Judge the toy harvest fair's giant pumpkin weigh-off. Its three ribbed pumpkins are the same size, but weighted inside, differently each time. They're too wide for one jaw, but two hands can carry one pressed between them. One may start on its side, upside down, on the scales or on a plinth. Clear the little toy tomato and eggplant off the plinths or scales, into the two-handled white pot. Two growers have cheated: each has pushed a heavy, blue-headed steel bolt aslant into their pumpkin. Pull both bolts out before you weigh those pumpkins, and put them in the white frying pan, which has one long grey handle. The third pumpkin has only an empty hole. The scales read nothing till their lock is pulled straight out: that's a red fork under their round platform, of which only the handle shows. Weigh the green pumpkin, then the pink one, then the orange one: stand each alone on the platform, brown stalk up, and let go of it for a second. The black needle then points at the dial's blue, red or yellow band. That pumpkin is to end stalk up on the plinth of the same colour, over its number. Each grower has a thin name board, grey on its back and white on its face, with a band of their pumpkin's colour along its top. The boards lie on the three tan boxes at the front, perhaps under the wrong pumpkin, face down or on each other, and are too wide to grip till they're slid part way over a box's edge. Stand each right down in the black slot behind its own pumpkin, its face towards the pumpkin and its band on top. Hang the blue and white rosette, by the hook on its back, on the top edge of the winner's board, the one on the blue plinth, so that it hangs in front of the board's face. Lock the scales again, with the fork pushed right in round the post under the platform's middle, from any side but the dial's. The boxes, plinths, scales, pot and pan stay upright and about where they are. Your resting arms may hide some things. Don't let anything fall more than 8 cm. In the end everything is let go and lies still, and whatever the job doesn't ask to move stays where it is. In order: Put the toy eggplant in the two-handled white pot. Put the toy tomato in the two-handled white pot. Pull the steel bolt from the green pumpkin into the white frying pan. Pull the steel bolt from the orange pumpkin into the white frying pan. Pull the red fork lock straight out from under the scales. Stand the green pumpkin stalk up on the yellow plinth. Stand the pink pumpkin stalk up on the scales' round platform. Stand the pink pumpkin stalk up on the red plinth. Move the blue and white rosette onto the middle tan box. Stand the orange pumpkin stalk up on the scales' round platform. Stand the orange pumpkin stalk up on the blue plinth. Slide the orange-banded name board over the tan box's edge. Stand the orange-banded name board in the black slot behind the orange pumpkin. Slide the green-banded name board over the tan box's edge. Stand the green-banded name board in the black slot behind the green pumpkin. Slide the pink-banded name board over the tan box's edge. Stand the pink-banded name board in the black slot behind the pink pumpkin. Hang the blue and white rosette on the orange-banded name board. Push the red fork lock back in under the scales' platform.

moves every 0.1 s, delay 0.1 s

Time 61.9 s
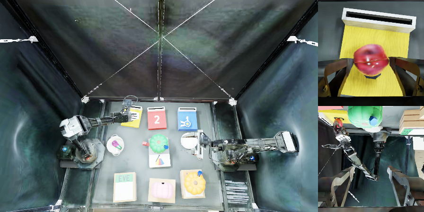C564 R533739306405528512489505401064 L449797373500587550400499502056

L495511499498499503489
L495511498498499503489
L494511498499499503489
L495504499499500503490
L495497498498500503490
L496488498498499503490
L497480500
L497480499
